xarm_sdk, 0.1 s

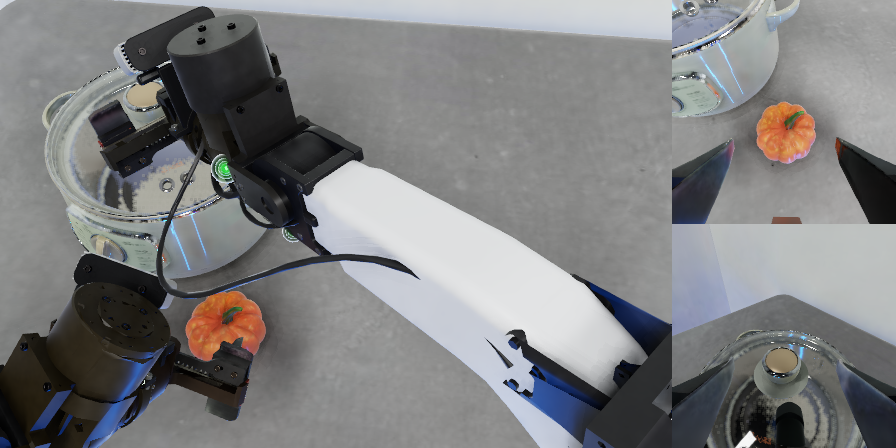R 464 177 226, 66 67 -35, 71 -70 0, 87. L 276 127 109, 67 -17 -72, -25 -97 -1, 87. Camera 75 -28 604, 56 6 -83, 10 -99 0
right.set_servo_cartesian([463.8, 176.7, 226.1, -179.3, -69.7, 44.8])
right.set_gripper_position(850)
left.set_servo_cartesian([275.7, 126.5, 108.6, -179.5, -43.9, -14.9])
left.set_gripper_position(850)

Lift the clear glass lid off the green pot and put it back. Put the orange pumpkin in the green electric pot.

right.set_servo_cartesian([463.9, 183.8, 216.1, -179.3, -68.2, 45.8])
left.set_servo_cartesian([276.9, 125.5, 107.9, -179.4, -43.9, -14.8])
